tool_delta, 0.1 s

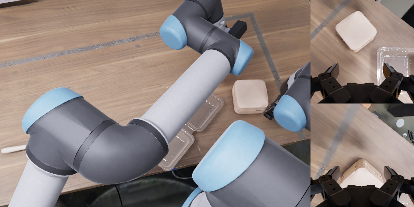R 355 1049 478, -13 98 12, -69 0 -73, 85. L 201 1020 589, 30 92 -26, -60 -3 -80, 85. Camera 1138, 0 91 42, 100 0 0

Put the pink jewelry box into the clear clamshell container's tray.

R500500500500500500500 L516476543499503513500
